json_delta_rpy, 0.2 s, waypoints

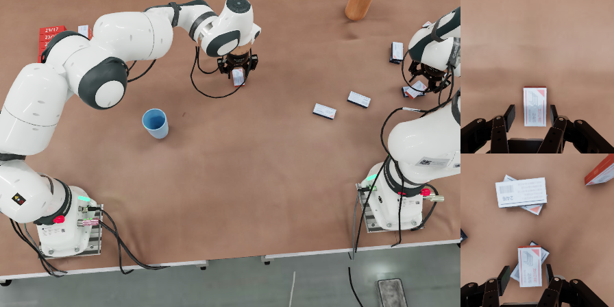R 338 -704 46, -1 0 -100, -83 -56 1, 58. L 445 -65 30, -1 0 -100, 4 -100 0, 58. Camera -277 4 1184, 34 -2 -94, -8 -100 -1

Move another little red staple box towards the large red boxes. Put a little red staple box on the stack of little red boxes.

{"right": {"position": {"x": 0.7, "y": 1.1, "z": -0.6}, "rotation": {"roll": 0.1, "pitch": -0.1, "yaw": 0.1}}, "left": {"position": {"x": 4.0, "y": -0.8, "z": 1.8}, "rotation": {"roll": -0.1, "pitch": -0.3, "yaw": 0.0}}}
